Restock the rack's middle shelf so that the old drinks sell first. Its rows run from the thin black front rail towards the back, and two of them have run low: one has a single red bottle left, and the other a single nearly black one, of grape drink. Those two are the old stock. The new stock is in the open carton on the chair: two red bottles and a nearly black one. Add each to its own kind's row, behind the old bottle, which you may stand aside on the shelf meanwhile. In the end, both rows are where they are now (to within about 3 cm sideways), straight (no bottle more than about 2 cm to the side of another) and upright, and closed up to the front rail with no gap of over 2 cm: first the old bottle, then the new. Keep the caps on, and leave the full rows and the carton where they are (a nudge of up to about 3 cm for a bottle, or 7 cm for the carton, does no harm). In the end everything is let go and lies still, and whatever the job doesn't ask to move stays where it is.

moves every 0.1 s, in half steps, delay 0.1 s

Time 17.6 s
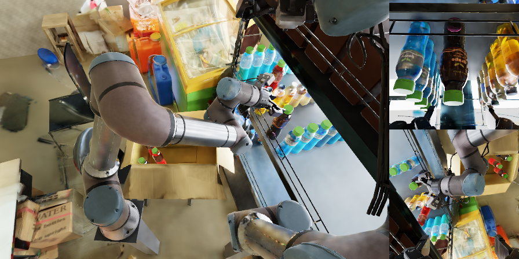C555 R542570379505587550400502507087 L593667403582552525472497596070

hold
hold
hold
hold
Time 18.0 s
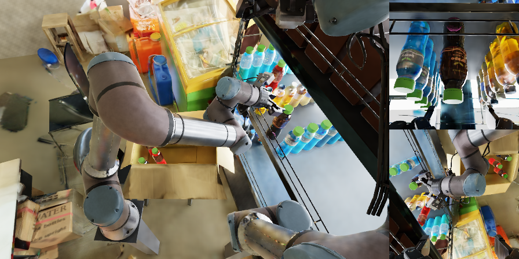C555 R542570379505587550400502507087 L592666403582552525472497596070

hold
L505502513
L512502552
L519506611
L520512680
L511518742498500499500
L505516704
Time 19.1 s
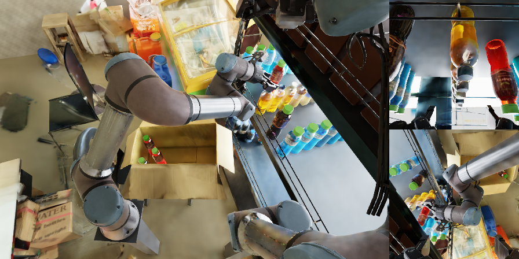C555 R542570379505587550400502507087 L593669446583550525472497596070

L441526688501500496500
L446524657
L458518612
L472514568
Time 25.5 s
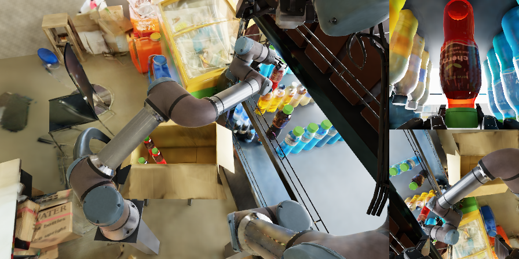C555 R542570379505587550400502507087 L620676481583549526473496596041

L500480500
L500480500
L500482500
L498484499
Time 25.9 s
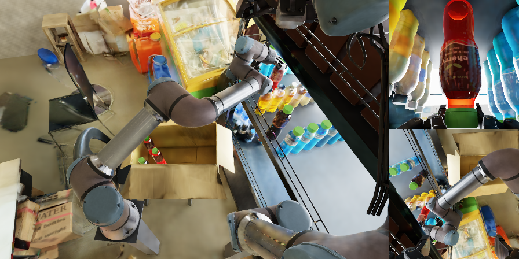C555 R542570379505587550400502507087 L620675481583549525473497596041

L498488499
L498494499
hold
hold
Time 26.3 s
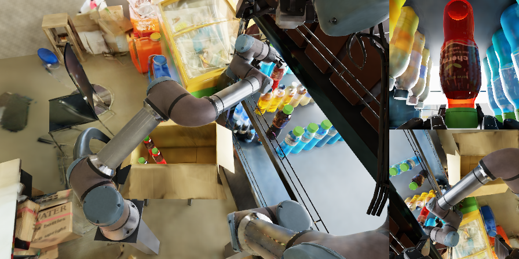C555 R542570379505587550400502507087 L620672481584548526472496596041

L500504500
L500504500
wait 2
L488504499
L477504498
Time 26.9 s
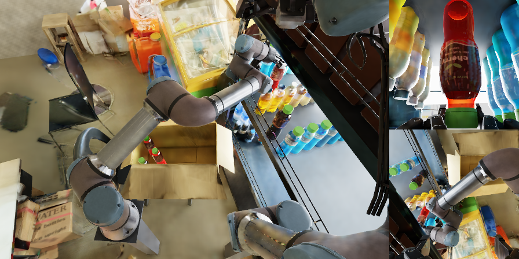C555 R542570379505587550400502507087 L620673481584548526472496596041

L465502497
L458498497
L453498497
L452498495
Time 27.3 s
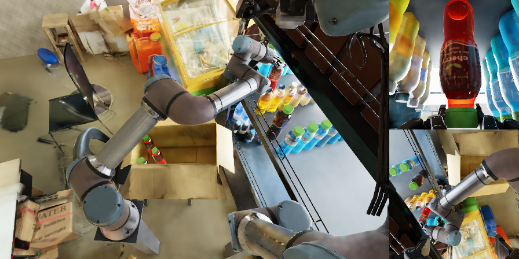C555 R542570379505587550400502507087 L616674480583549526472497596041

L449498496
L461498497
L461498497
L461498497
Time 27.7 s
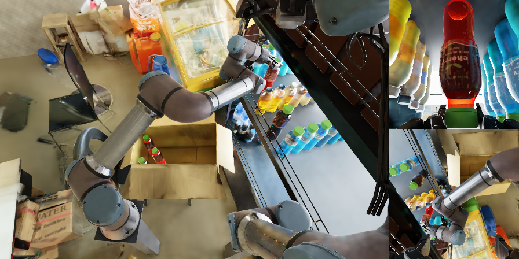C555 R542570379505587550400502507087 L611674480583549526472497596041

L456498496
L453496497
L451498497
L449498496
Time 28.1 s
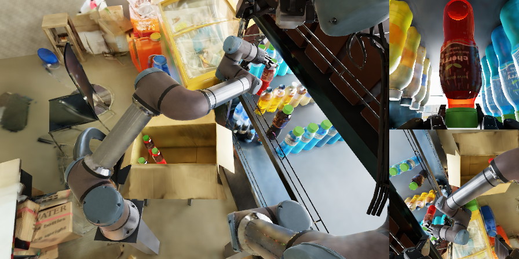C555 R542570379505587550400502507087 L606674479583549526472497596041

L449498496
L461498497
L461498497
L460498498
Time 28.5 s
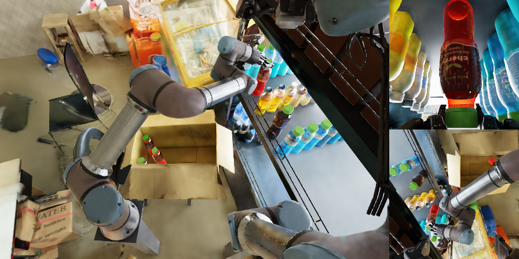C555 R542570379505587550400502507087 L600674479584549526472497596041

L455498498
L453498497499500502490
L451498497
L449498496
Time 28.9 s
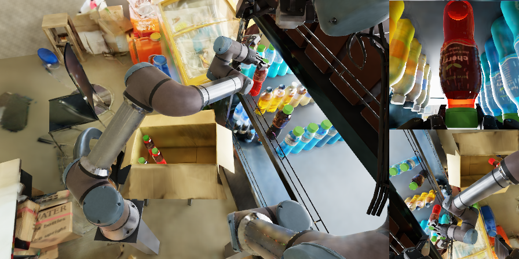C555 R542570379505587550400502507087 L594674478583549526472497596041

L449498496
L461498497
L472504498
L484510498
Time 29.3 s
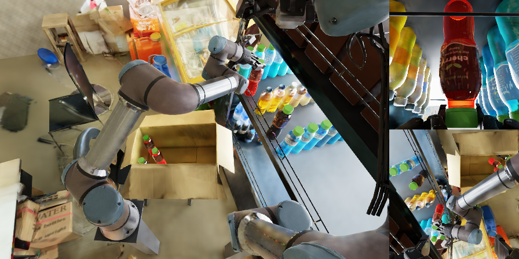C555 R542570379505587550400502507087 L590674478583549525472497596041

L491512499
L494512501
L497508500500500500520
L499506502500500500520
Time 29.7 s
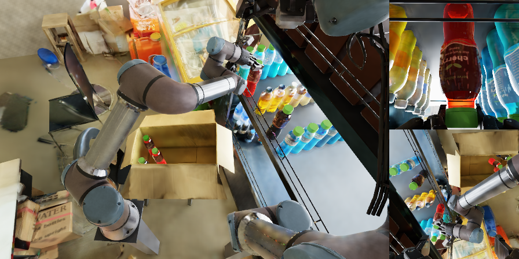C555 R542570379505587550400502507087 L588675478583549526472497596041

L499506502500500500520
L499506502500500500520
L499506502500500500519
L499508502
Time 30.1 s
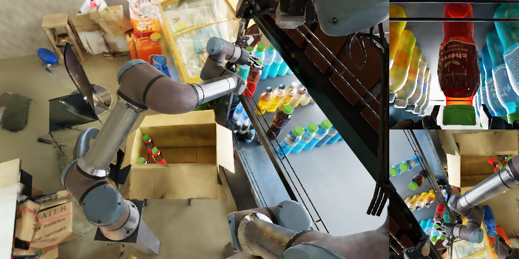C555 R542570379505587550400502507087 L588675478583549526472497596061

L500508500
L500508500
L500504500
hold
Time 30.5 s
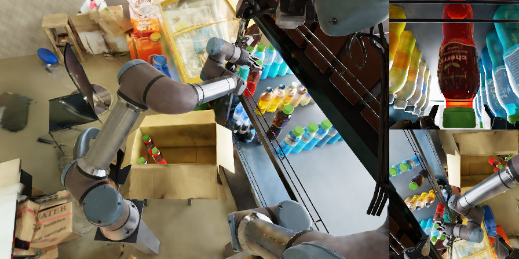C555 R542570379505587550400502507087 L588676478583549526472497596061

hold
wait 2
L482486495501500498500
L462472488501500496500
L438450481502498494500
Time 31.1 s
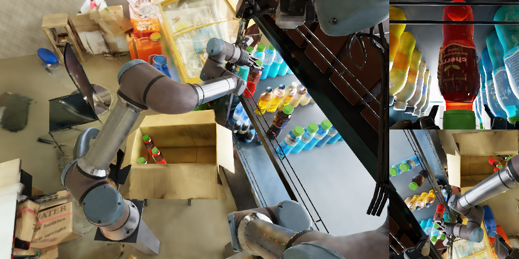C555 R542570379505587550400502507087 L587677477583549525472497596061

L420426475504494491500
L402414473505480489500
L391406470505466489500
L383400472506454487500
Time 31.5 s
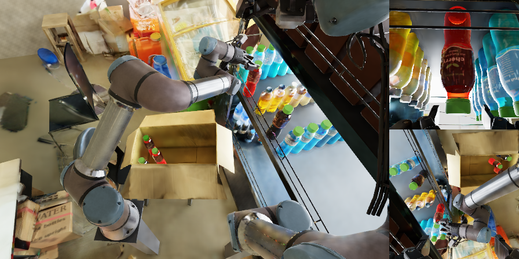C555 R542570379505587550400502507087 L577669475584546530468497595061

L379398471506446487500
L386402471506446487500
L392408473505448489500
L420430478504462491500
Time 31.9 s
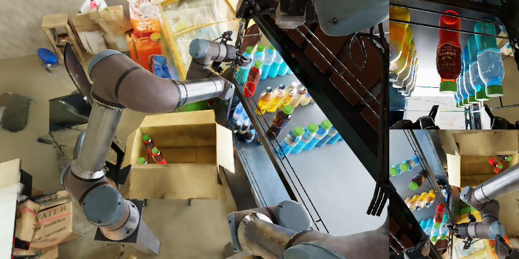C555 R542570379505587550400502507087 L565659472578542546450496587061

L447450485502474494500
L470470491502486497500
L485480494501492498500
L493486495
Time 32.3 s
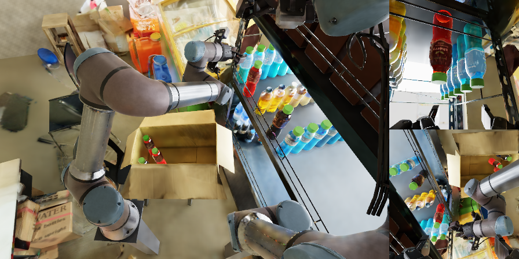C555 R542570379505587550400502507087 L557653470572540557439497579061

L497490498
L500492497
L500494500
hold
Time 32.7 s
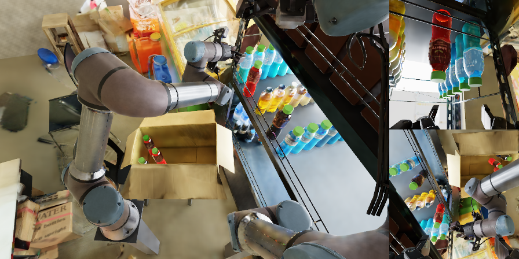C555 R542570379505587550400502507087 L556652470571539558438497579061

hold
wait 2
L502506501
L500520503496498499500
L495540507488494499500
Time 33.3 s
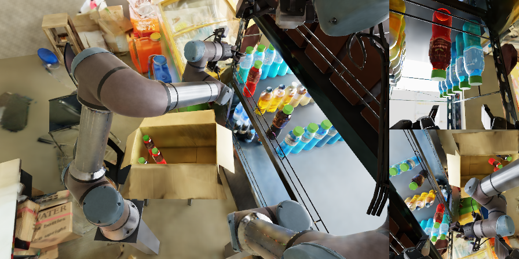C555 R542570379505587550400502507087 L556651470572539558438497579061

L493568510480488501500
L488596514470482501500
L481626516462474502500
L474652516456468503500
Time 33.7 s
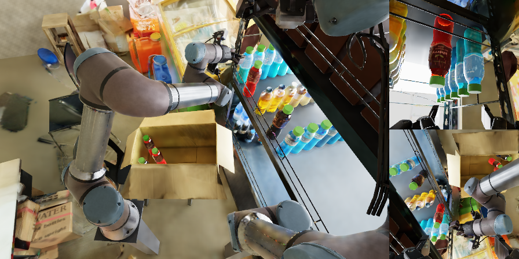C555 R542570379505587550400502507087 L556657471570543558435502576061

L466676513451462504500
L459698510446454504500
L449716506442448506500
L437732500439442506500
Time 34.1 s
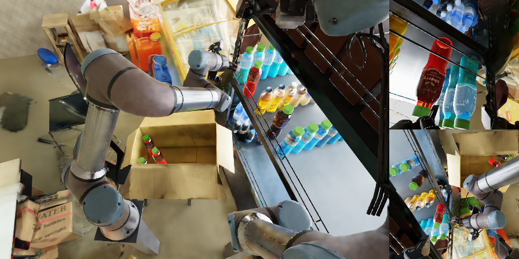C555 R542570379505587550400502507087 L552679473559557558423518561061

L424744493438434508500
L411754484439428511500
L427698485454444509500
L418700477458440512500
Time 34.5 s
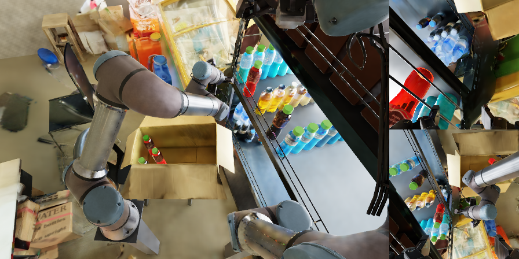C555 R542570379505587550400502507087 L544704472544571555411527536061

L405706468458436514500
L386724457457426516500
L406680463465440515500
L392686456468434517500
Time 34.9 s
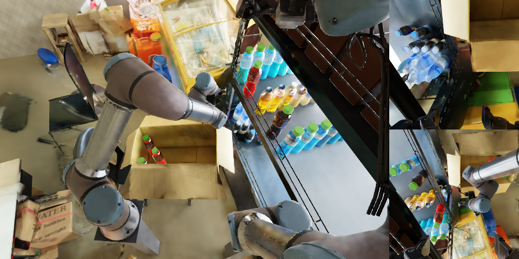C555 R542570379505587550400502507087 L534728469526582551404526507061

L379688446472430519500
L358700434473422525500
L384658445481438521500
L373658437483434525500
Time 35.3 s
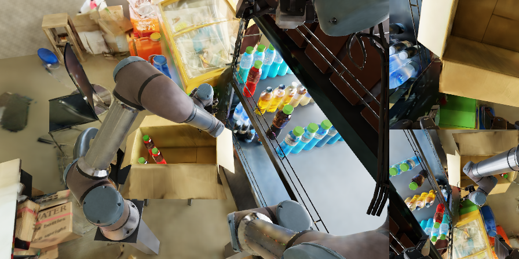C555 R542570379505587550400502507087 L520750464506589544405518476061

L361654429488432528500
L344660419490426532500
L331658410495422535500
L323650405501422537500
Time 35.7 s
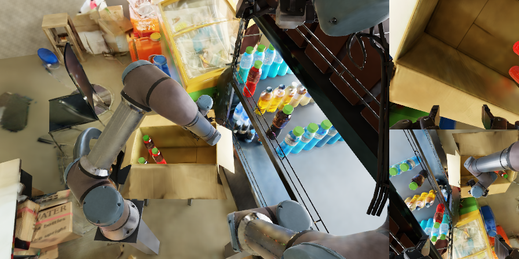C555 R542570379505587550400502507087 L501771455481591536416504445061

L321636403507426539500
L323620405513430541500
L329604406516436540500
L337588412518442540500
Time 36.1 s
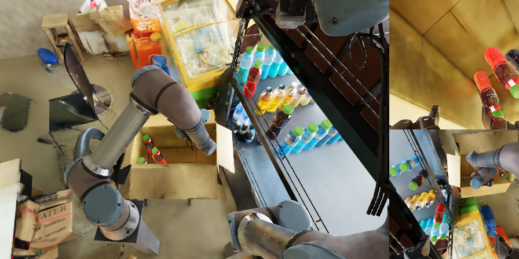C555 R542570379505587550400502507087 L480787443457585529438494422061

L346574416521450539500
L357562421522456538500
L368550427522462535500
L381540436521468532500
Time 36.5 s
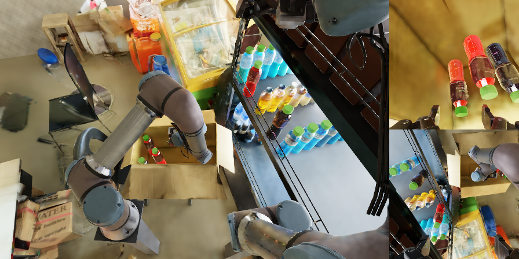C555 R542570379505587550400502507087 L465795435440576525455493411061

L394532442522472528500
L410524451520478524500
L424518459517482522500
L440514467513488516500
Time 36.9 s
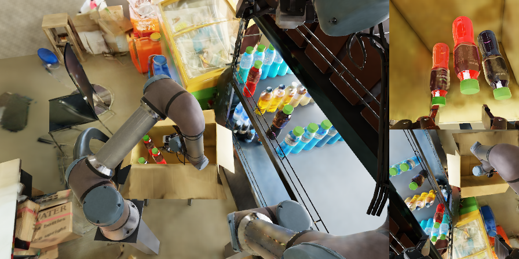C555 R542570379505587550400502507087 L452799428429566523467497406061

L456510476509492511500
L472506485506494509500
L482504490504498505500
L489504492
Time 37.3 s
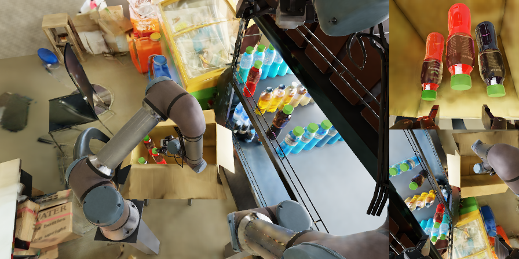C555 R542570379505587550400502507087 L446800425424561523471500404061

L493502495
L493502495
L497502498
hold
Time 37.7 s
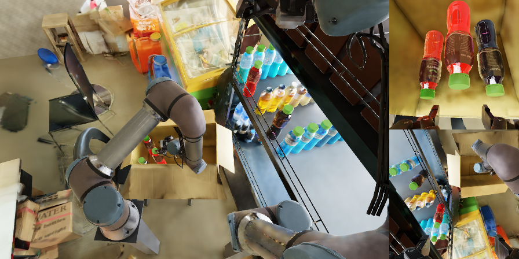C555 R542570379505587550400502507087 L445800425424561523471500404061

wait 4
L497510500
L494522501
L490534503
L489540505
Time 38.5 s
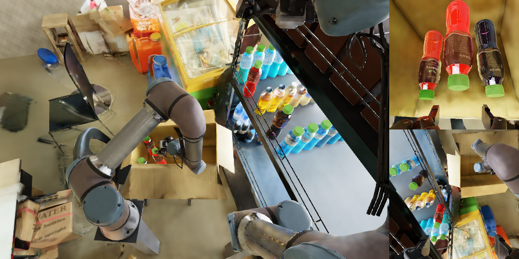C555 R542570379505587550400502507087 L445801424424560523471500404061

L489540505
L487540505
L484540506498498499500
L481542506
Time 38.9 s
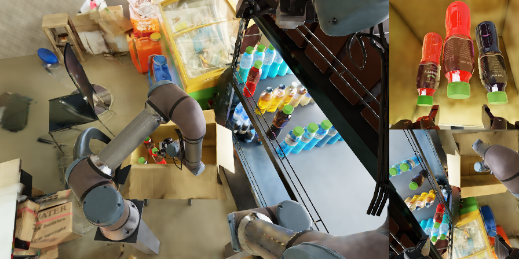C555 R542570379505587550400502507087 L444806425424560523471500404061

L481544506
L481540506
L481538506
L477538508
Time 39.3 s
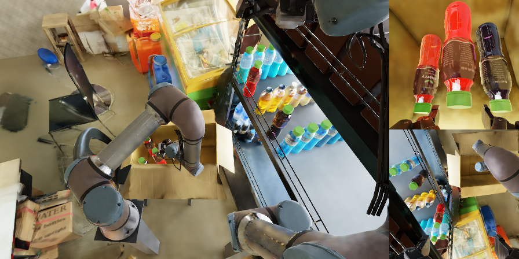C555 R542570379505587550400502507087 L441811426424561522472499404061

L474538509
L471538509
L473534508
L481524506499500502460
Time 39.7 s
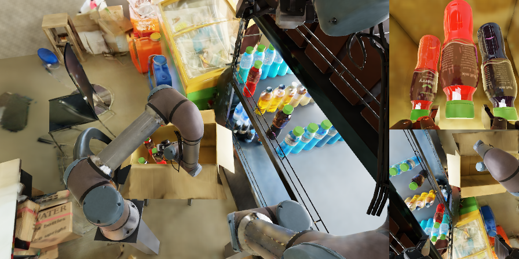C555 R542570379505587550400502507087 L439816427424561522472499404061

L488516504499500502460
L493508503500500500460
L496504502
L497502500500500500460
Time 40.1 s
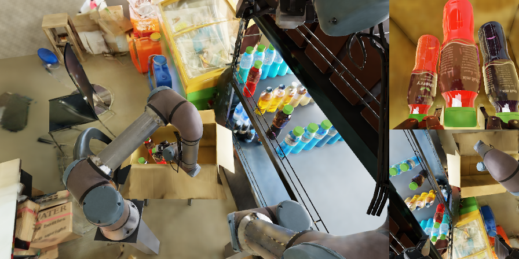C555 R542570379505587550400502507087 L437818427424561522472499404046

L498500499500500500460
L498500499500500500460
L500500500500500500460
hold
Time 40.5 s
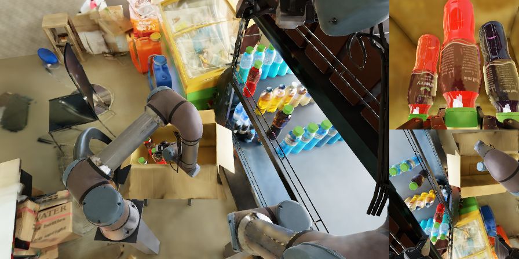C555 R542570379505587550400502507087 L437818427424561522472499404041

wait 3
L502474501
L502446501
L505404506500504503490
L511366512504508505490
L515342513505516511490
L520326517507522515490
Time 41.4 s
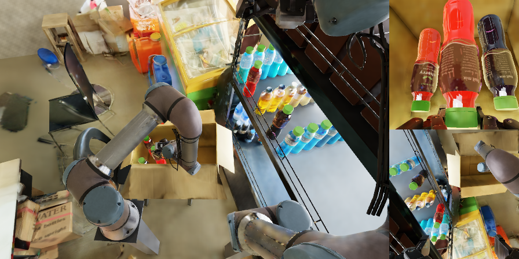C555 R542570379505587550400502507087 L437809428423560523470499404041

L522318518507528517490
L520358514507524515490
L520356514507526515490
L520360514507526515490
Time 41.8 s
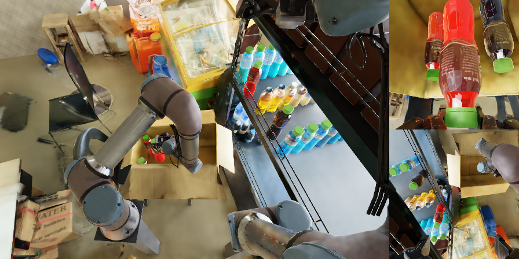C555 R542570379505587550400502507087 L439789429422554532461499408041

L521352515508528516490
L518382513506522512490
L513416509504516508490
L508450506502508504490
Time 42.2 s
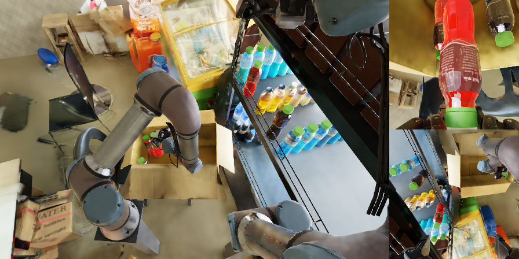C555 R542570379505587550400502507087 L441772431423548543451499413041

L505474503
L504486501
L503490500
L503494500
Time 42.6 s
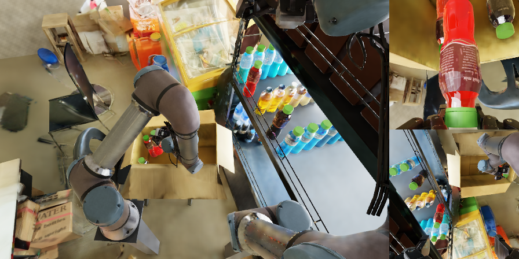C555 R542570379505587550400502507087 L441770431424547544450499414041

L502496501
hold
hold
hold
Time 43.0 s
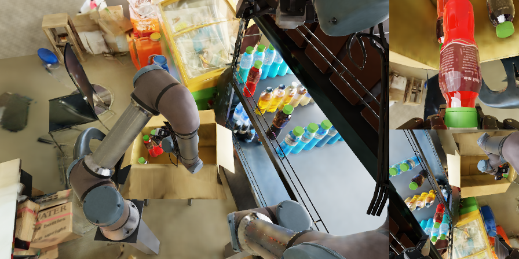C555 R542570379505587550400502507087 L442769432424547544449499414041

hold
L525476506500514500490
L554450511500528500490
L583420517500544500490
L605398520500556500490
L619384522500564500490
L626378523502566501490
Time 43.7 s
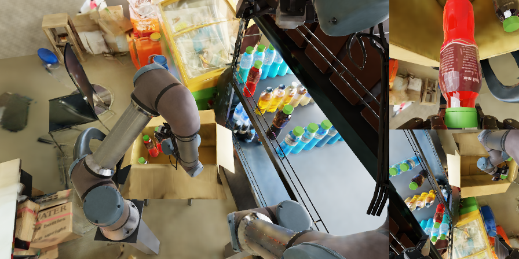C555 R542570379505587550400502507087 L450761434432548556437499423041

L629374522502568501490
L630372523502568501490
L630370523502570501490
L632370522502570501490
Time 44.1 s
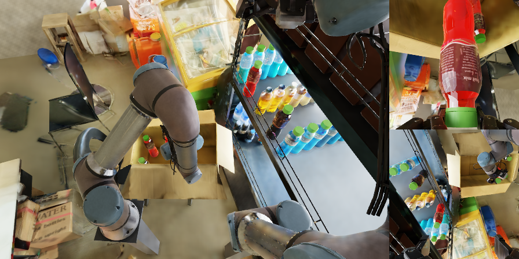C555 R542570379505587550400502507087 L466746437450548572418500443041

L632368522502570501490
L632370522502570501490
L633370520502570501490
L633370520502570501490
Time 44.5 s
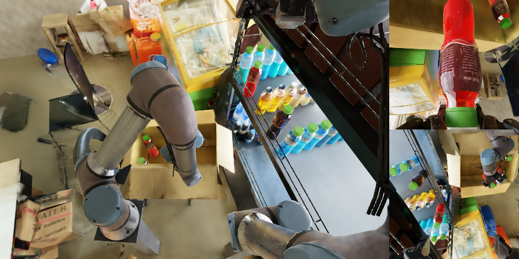C555 R542570379505587550400502507087 L484729440476548585404499473041

L633370520502570501490
L602398515502554501490
L600398514502554501490
L602396515502554501490
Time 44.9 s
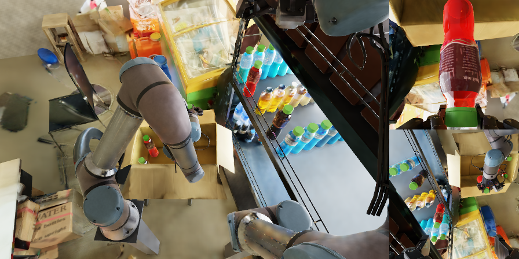C555 R542570379505587550400502507087 L498715442499548588400499499041

L613388516502560501490
L622378518502564501490
L629372518502568501490
L632370517502568501490
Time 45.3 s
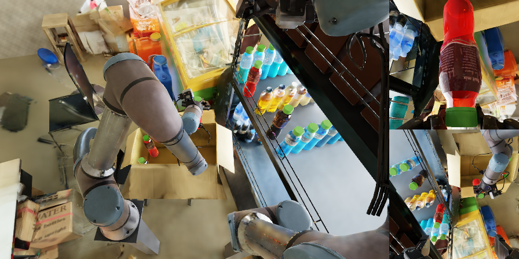C555 R542570379505587550400502507087 L512702444520548586403499524041

L632368517502570501490
L631368516502570501490
L631368516503570500490
L630368513503570500490
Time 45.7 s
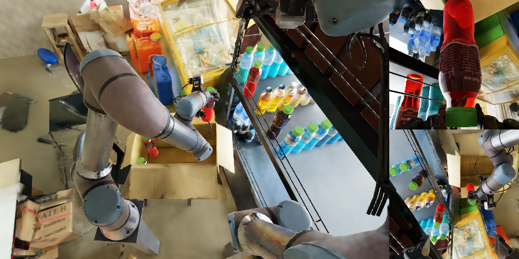C555 R542570379505587550400502507087 L528687447544548576414498551041

L630368513503570500490
L598398510503552500490
L598396510503552500490
L601396510502554501490
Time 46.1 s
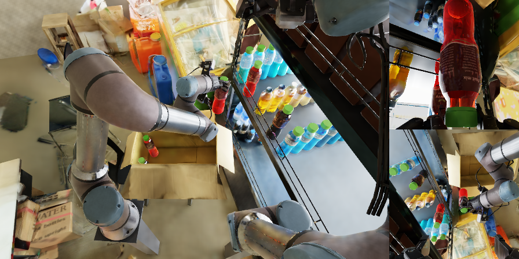C555 R542570379505587550400502507087 L542673448562547563430498571041

L610386511502560501490
L618378512502564501490
L612384511502562501490
L605396510502558501490
